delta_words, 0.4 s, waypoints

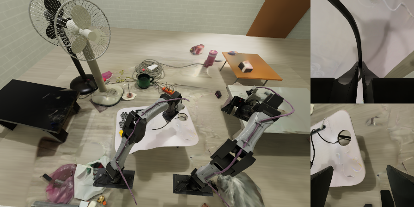R 452 579 436, -13 59 79, 92 36 -12, 87. L 119 768 477, 27 96 12, 62 -7 -79, 5. Camera 1126, 2 77 64, 100 -3 0

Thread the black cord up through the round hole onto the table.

R tipaway 0 L left 50 down 54 near 10 tipnear 5 cw 4 tipleft 11 close 5
